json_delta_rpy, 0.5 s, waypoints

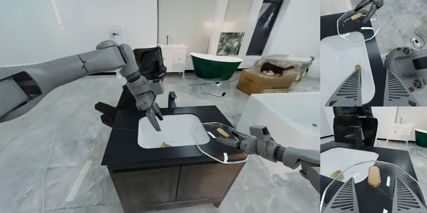R 563 -342 65, 81 37 -45, 41 -91 0, 109. L 528 29 185, -6 -41 -91, -99 15 0, 70. Base. Camera 48 26 592, 84 0 -54, 0 -100 0

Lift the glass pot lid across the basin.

{"right": {"position": {"x": 1.2, "y": -0.2, "z": 1.5}, "rotation": {"roll": 0.0, "pitch": -0.2, "yaw": 0.0}, "grip": 0.41}, "left": {"position": {"x": -0.1, "y": 0.1, "z": -0.2}, "rotation": {"roll": 0.0, "pitch": 0.1, "yaw": 0.1}, "grip": 0.59}, "base": {"forward": 0.0, "left": 0.1, "turn_left": 0.0}}
